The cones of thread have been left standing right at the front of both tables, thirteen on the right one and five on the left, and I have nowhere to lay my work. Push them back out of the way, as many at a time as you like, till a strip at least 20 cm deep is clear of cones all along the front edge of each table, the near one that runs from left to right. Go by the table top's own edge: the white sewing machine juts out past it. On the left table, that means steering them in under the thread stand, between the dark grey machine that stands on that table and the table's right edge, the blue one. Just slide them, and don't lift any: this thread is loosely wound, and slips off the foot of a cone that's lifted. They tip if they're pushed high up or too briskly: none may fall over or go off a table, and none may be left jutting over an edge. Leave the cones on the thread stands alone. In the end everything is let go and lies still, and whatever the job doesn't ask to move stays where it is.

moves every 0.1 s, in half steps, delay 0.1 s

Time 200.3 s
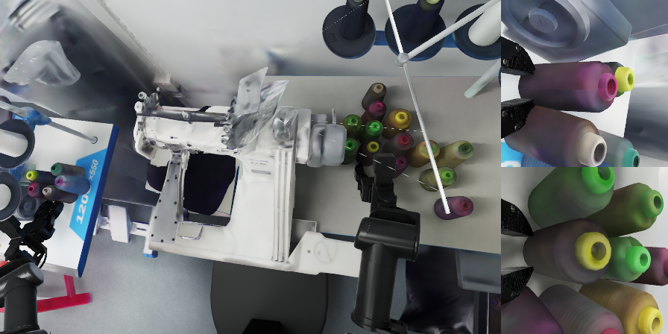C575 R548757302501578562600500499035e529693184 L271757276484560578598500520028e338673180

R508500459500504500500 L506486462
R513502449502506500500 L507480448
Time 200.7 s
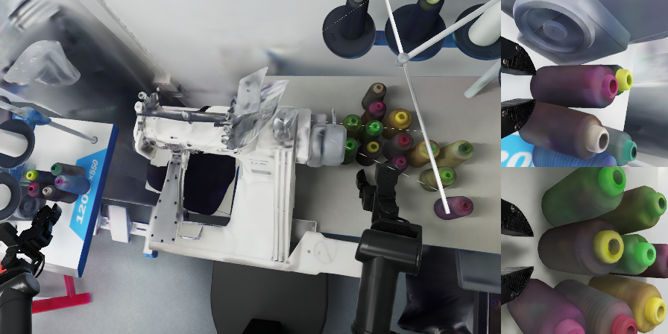C575 R551756294504576564600500494035e529694176 L273753268484560579598500520038e337670167

R561508456506520499500 L504464428498502500540
R560512466506520499500 L500466440500502500540
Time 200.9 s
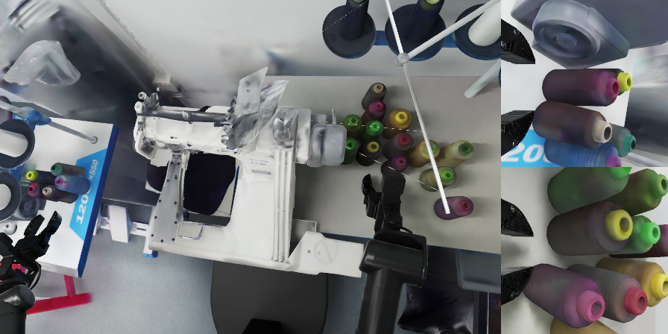C575 R557756290509574566599500487035e528694172 L274749260484560578598500520067e337667159

R545510477504516498500 L496472461500500500537
R530510481502512500500e510496481 L497482474500498500526
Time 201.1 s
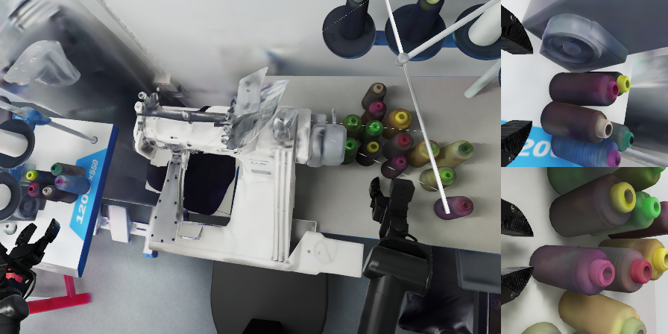C575 R561756289512573567598500482035e527694170 L274747257484560578598500520085e337665156

R515506490502506500500e513494487 L497488490500500500512
R511506489 L499496494
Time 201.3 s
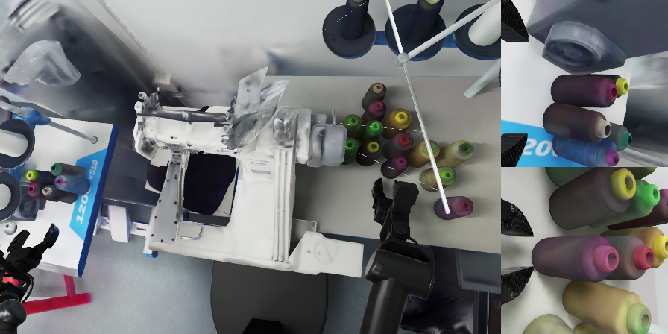C575 R563757288514572568598501479035e527694169 L273745255484560578598500520103e337664153

R503506494
R503506494
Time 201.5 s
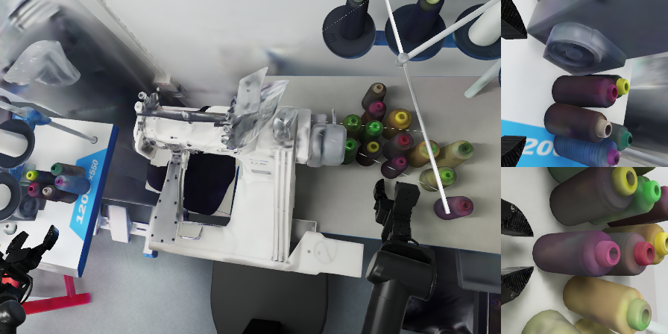C575 R564757288515572568598500479035e528693168 L273745254484560578598500520105e337663153

R503504494
R500502496
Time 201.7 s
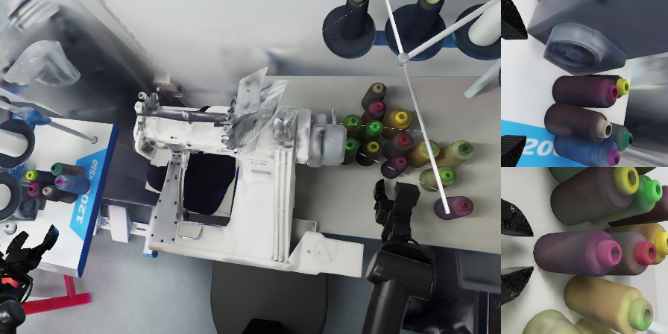C575 R564757288515572568598500479035e528693168 L273745254484560578598500520105e337663153

hold
hold
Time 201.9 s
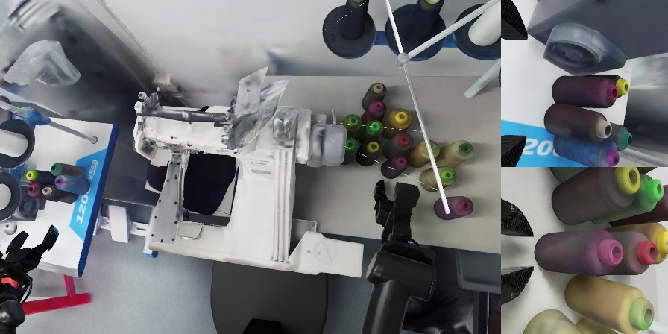C575 R564757287515572568598500479035e528693168 L273745254484560578598500520105e337663153

hold
R505502513498498500500
R509502527498494500500
R513498544500494500500
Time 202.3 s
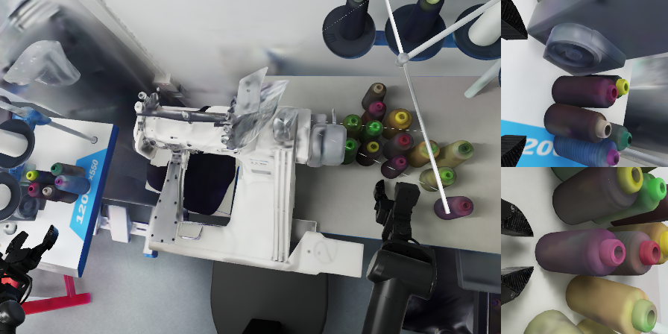C575 R564758289513573567598500480035e530693171 L273745254484560578598500520105e337663153

R515498550500496500500
R511496549e529490545
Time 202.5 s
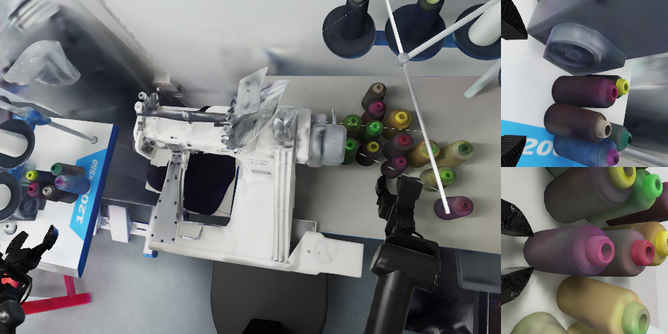C575 R566759293512573567598500482035e532692175 L273745254484560578598500520105e337663153

R511494549e528490541
R507494531
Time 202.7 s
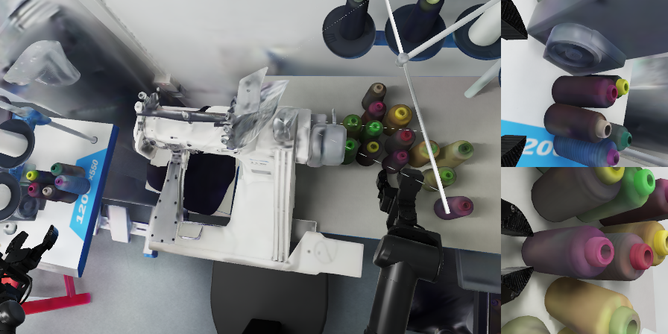C575 R567758297512573567598500482035e534692178 L273745254484560578598500520105e337663153

R501494514
R500498504
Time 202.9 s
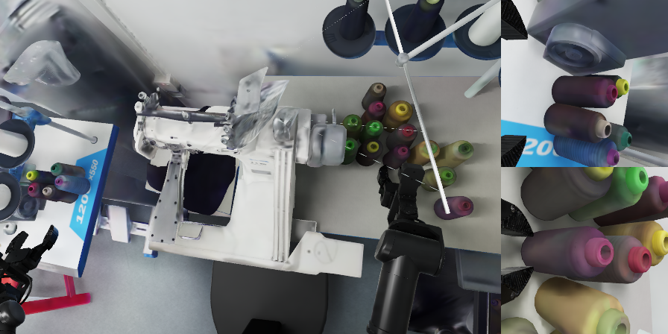C575 R567758299512573567598500482035e535691180 L273745254484560578598500520105e337663153

hold
hold
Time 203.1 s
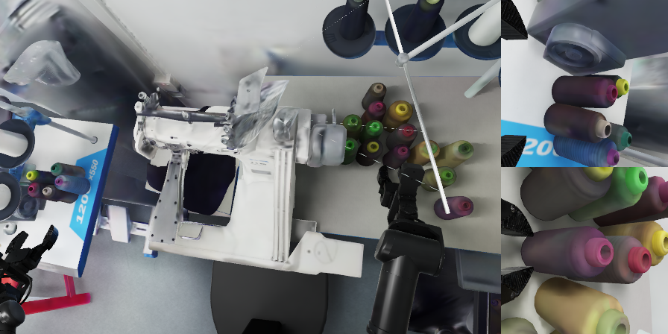C575 R567758299512573567598500482035e535691180 L273745254484560578598500520105e337663153

R502496504
hold
hold
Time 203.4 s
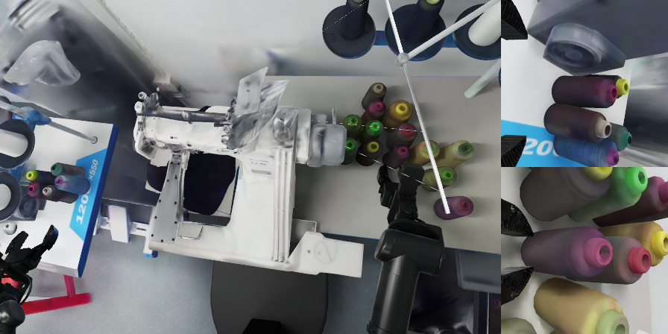C575 R567758300512573567598500482035e535691180 L273745254484560578598500520105e337663153

hold
hold
R509498489
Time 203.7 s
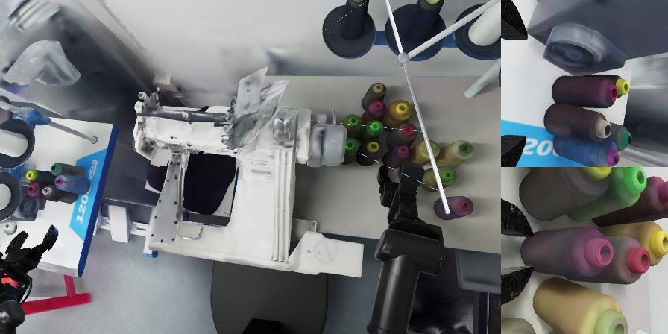C575 R567758300512573567598500482035e535691180 L273745254484560578598500520105e337663153

R517498476
R527498455
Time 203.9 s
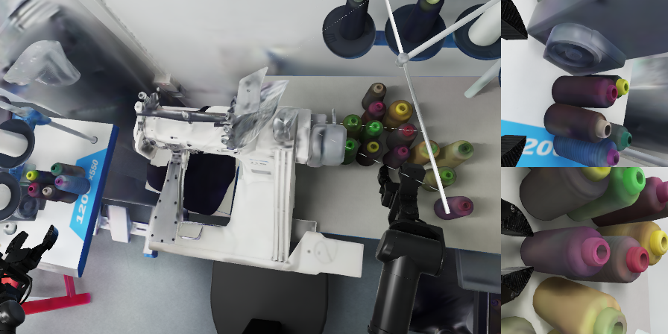C575 R568757298512573567598500482035e536691178 L273745254484560578598500520105e337663153

R528498441500498500500
R537500415500494500500
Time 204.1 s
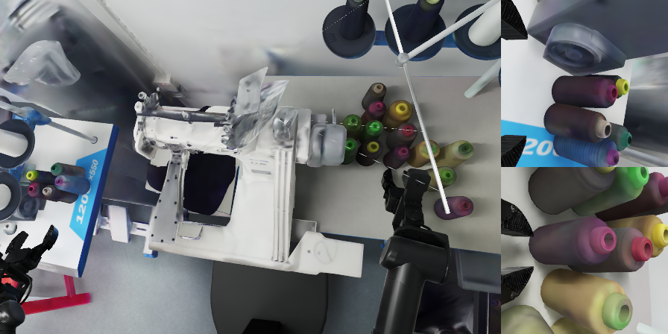C575 R571756293511572568599500483035e537690173 L273745254484560578598500520105e337663153

R541502396500492498500
R551506383500492498500
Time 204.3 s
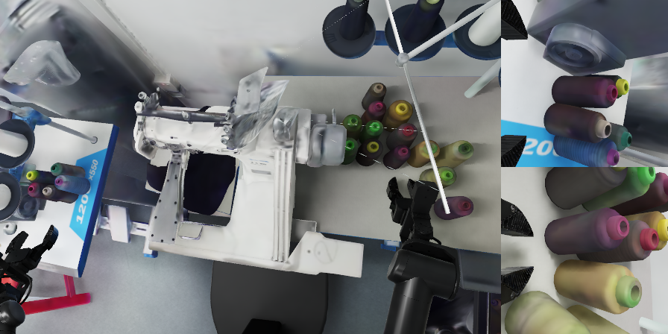C575 R575756284509572569599500486035e539688165 L273745254484560578598500520105e337663153

R551506381500490500500
R563506384500490498500
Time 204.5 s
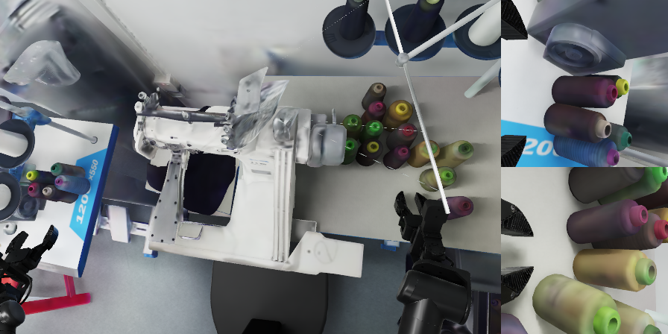C575 R578756276507571570599501490035e541686158 L273745254484560578598500520105e337663153

R568506391500490498500
R572510413498490498500
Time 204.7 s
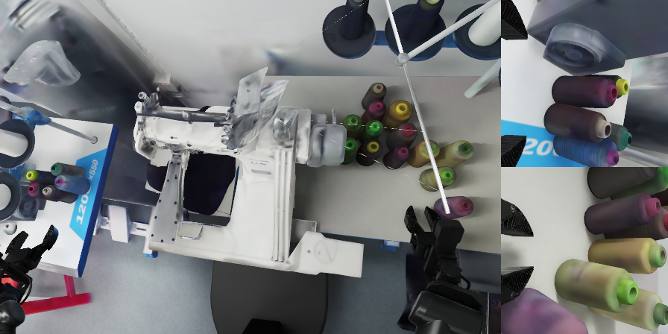C575 R585756263503570572600501495035e544681149 L273745254484560578598500520105e337663153

R571510435498492498500
R572508463500492498500
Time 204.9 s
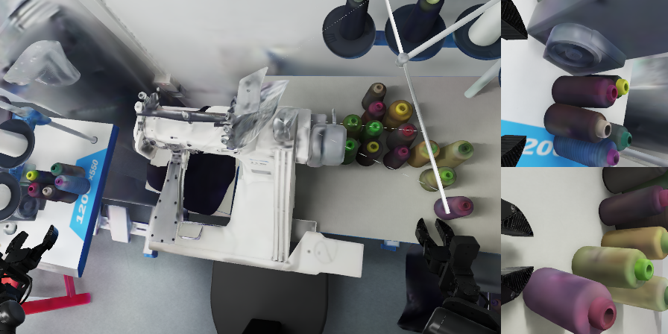C575 R590756258501570572600500498035e546679147 L273745254484560578598500520105e337663153

R573510478498490500500
R559506494498492500500
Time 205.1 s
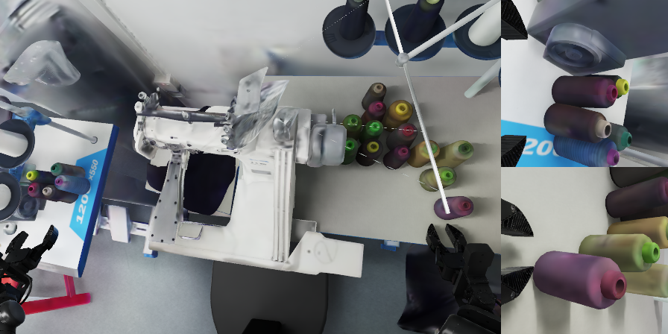C575 R599757255498570572600500503035e550677149 L273745254484560578598500520105e337663153

R544504501500494498500
R518506500
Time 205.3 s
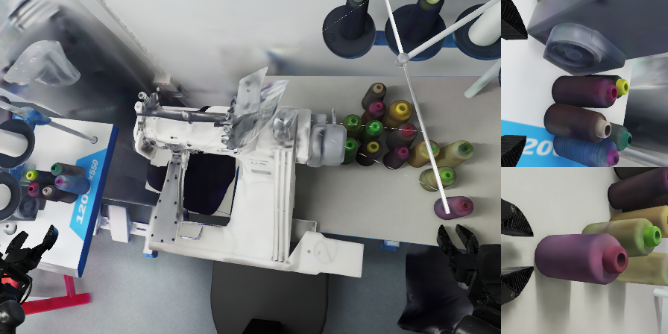C575 R604757255496569572600499506035e553676151 L273745254484560578598500520105e337663153

R506504497
hold
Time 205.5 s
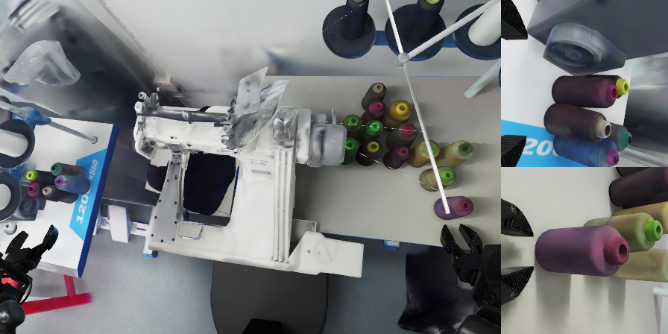C575 R605757255496569572600499506035e553676152 L273745254484560578598500520105e337663153

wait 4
R497502510498502502500
R496504522498506502500
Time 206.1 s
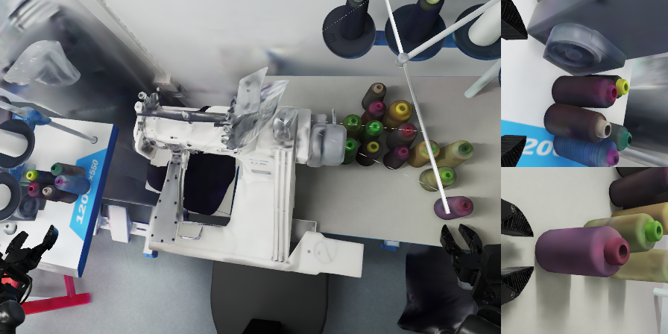C575 R604758255496570572600500505035e553676153 L273745254484560578598500520105e337663153

R492498537
R487498543500504502500
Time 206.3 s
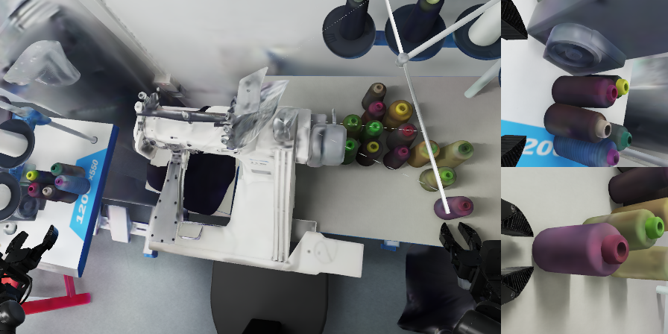C575 R604758258498570571600500503035e553677154 L273745254484560578598500520105e337663153

R485500547
R482496554
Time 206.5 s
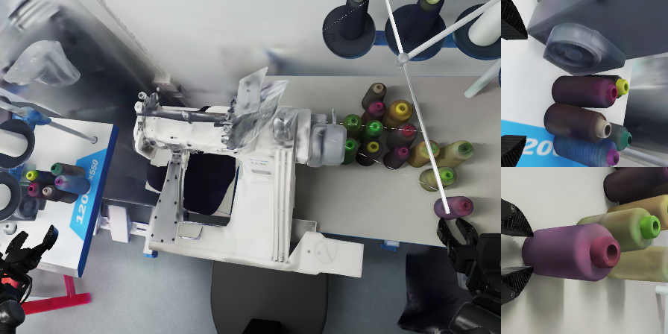C575 R603758261498571571600501502035e553677156 L273745254484560578598500520105e337663153

R478498560
R477498566
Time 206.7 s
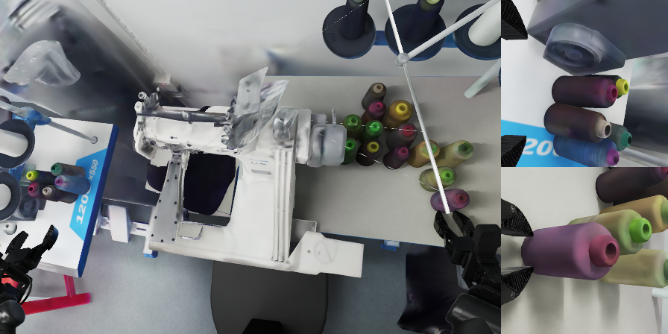C575 R601758268498571571600501502035e553678161 L273745254484560578598500520105e337663153

R477498568
R478496570498500500500
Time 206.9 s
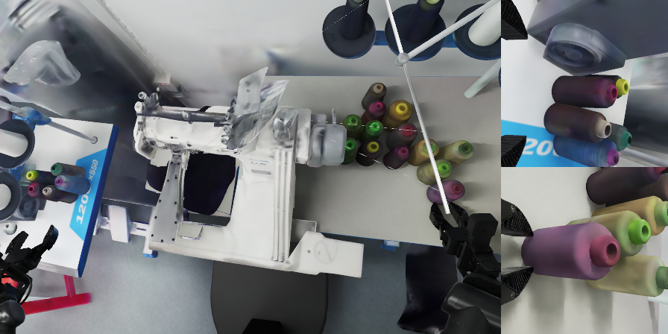C575 R599758274498571571600501502035e554679165 L273745254484560578598500520105e337663153

R476496572
R478494574
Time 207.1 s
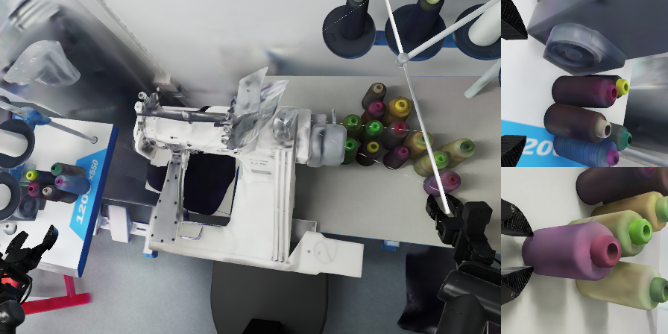C575 R597758281499572570600500501035e554680170 L273745254484560578598500520105e337663153

R478498572
R480498572
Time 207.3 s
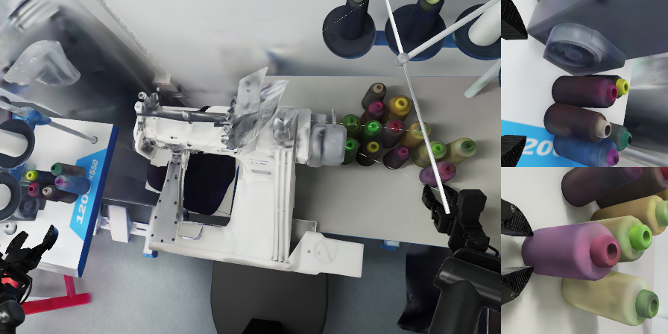C575 R595758286499572570600500502035e554681174 L273745254484560578598500520105e337663153

R484496561500500500500
R485498547
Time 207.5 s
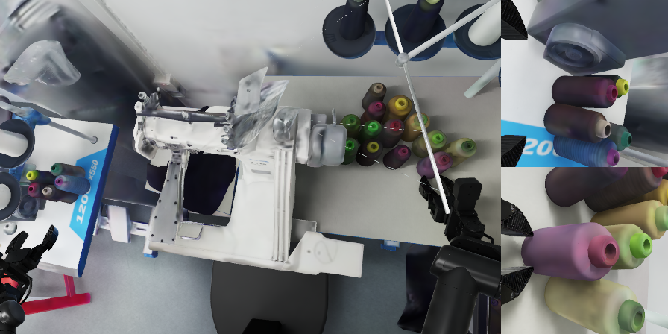C575 R593758294499572569600500502035e553681181 L273745254484560578598500520105e337663153

R491500525
R495500510
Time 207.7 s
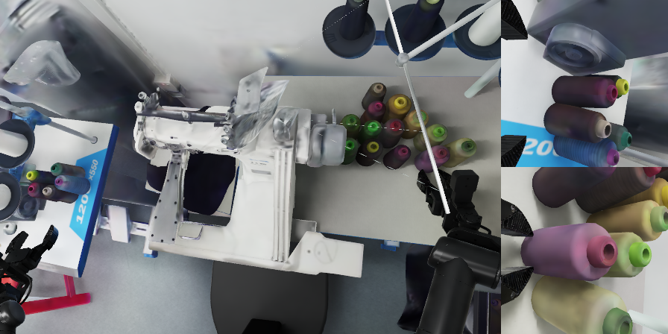C575 R593758296499572569600500502035e553681183 L273745254484560578598500520105e337663153

hold
hold
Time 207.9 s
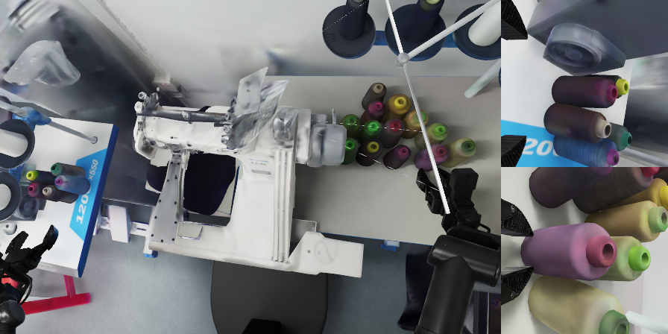C575 R593758297499572570600500502035e553681184 L273745254484560578598500520105e337663153

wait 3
R497496488
R499490474
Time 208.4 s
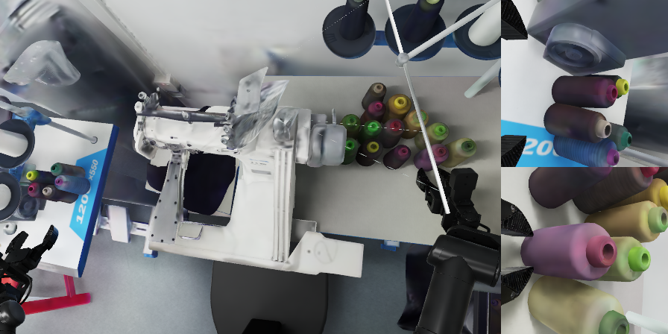C575 R592757297499572570600500502035e553681183 L273745254484560578598500520105e337663153

R502478444
R502466426
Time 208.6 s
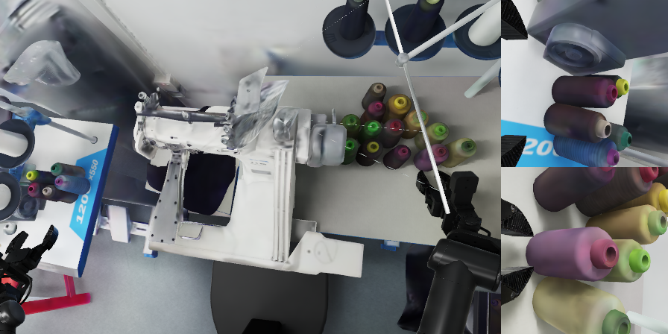C575 R592756294498572570600501502035e553681179 L273745254484560578598500520105e337663153

R505458416498500498540
R505452416498498498540
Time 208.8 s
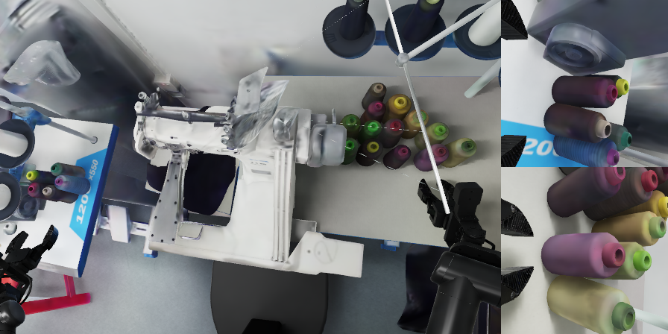C575 R591752286498572570600501502040e553680171 L273745254484560578598500520105e337663153

R505462436498498498540
R503476456500500498540
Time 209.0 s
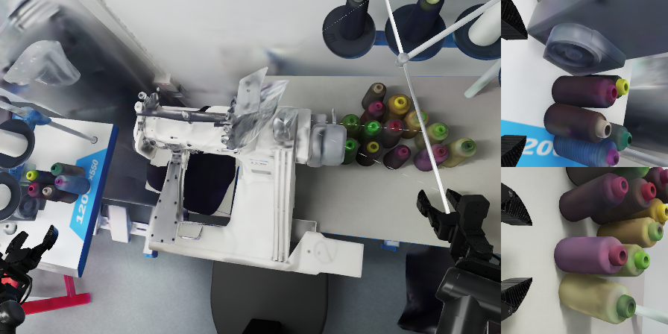C575 R592747277498572569600500502074e554679162 L273745254484560578598500520105e337663153

R498488480500500500531
R499498492500500502520
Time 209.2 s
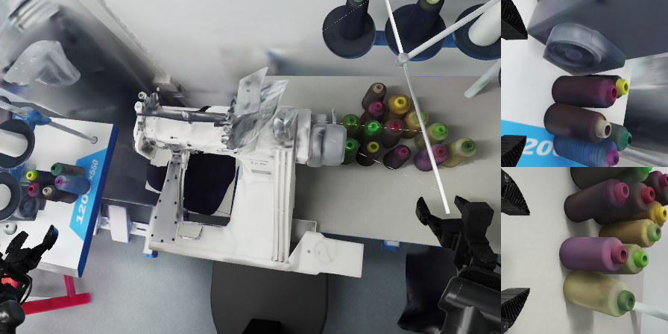C575 R592746275499572569600500502096e554678159 L273745254484560578598500520105e337663153

R500498500500500500509
hold
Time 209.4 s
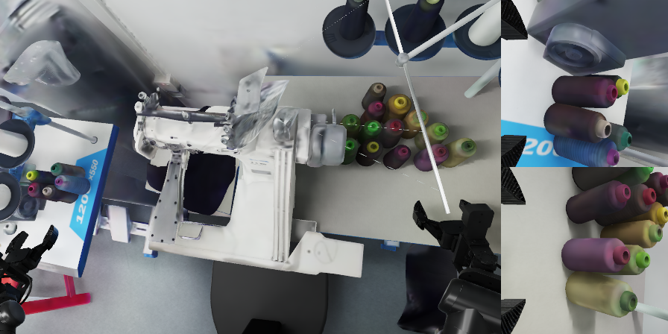C575 R592746275498572569600500502104e554678159 L273745254484560578598500520105e337663153

hold
hold
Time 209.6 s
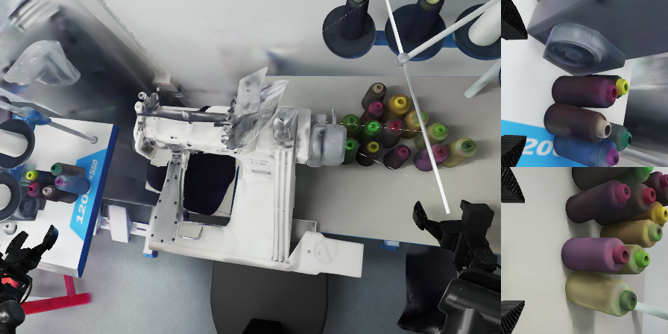C575 R592745275499572569600500502106e554678159 L273745254484560578598500520105e337663153

hold
hold
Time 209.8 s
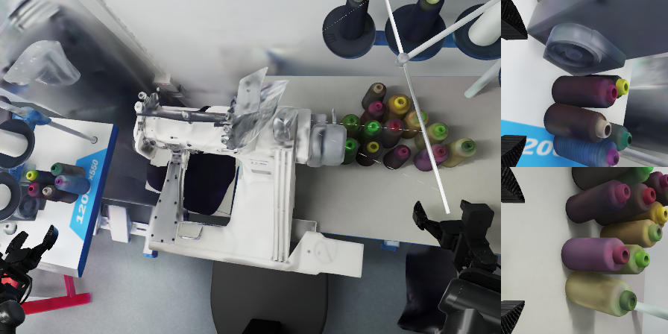C575 R592745275499572569600500502106e554678159 L273745254484560578598500520105e337663153

hold
hold
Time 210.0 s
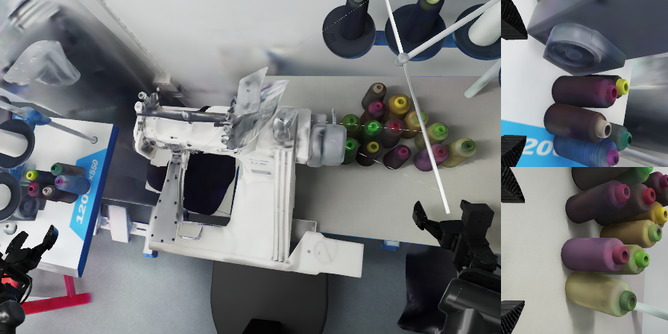C575 R592745275498572569600500502106e554678159 L273745254484560578598500520105e337663153

hold
hold
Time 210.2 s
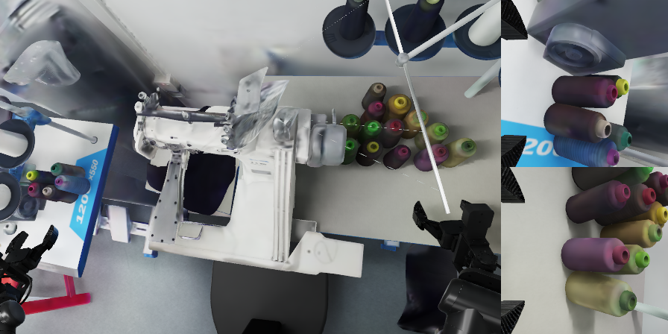C575 R592745275499572569600500502106e554678159 L273745254484560578598500520105e337663153

hold
hold
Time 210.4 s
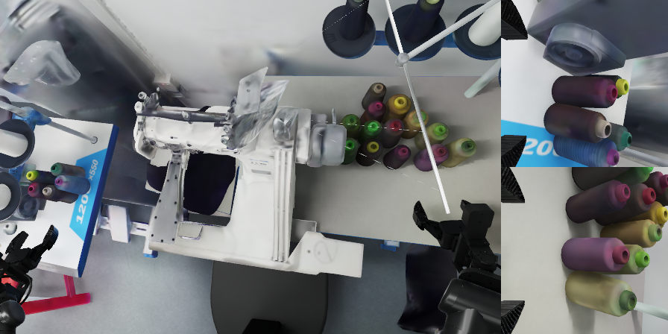C575 R592745275499572569600500502106e554678159 L273745254484560578598500520105e337663153

hold
hold
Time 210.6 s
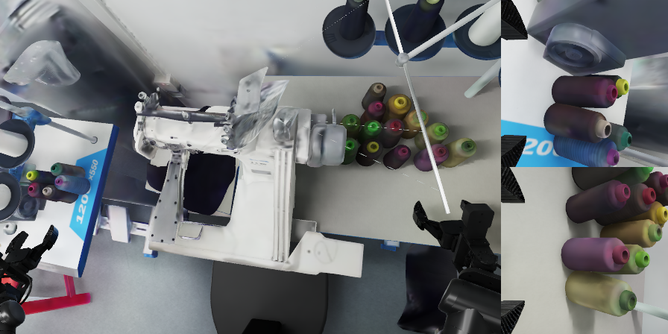C575 R592745275499572569600500502106e554678159 L273745254484560578598500520105e337663153

done
